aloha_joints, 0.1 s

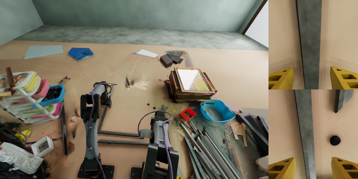R joints -11 74 42 -57 -1 -100, 185 -184 58, 1 1 -100, 100 -3 1, 42. L joints 7 137 113 -67 0 7, 451 202 19, -3 0 -100, -2 -100 0, 41. Camera -101 -66 813, 70 4 -71, 6 -100 1
[0.117, 2.389, 1.968, -1.176, -0.001, 0.131, 0.44, -0.198, 1.287, 0.724, -0.998, -0.016, -1.737, 0.45]

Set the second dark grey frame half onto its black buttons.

[0.119, 2.394, 1.959, -1.135, 0.001, 0.132, 0.45, -0.271, 1.289, 0.963, -1.210, -0.084, -1.441, 0.45]
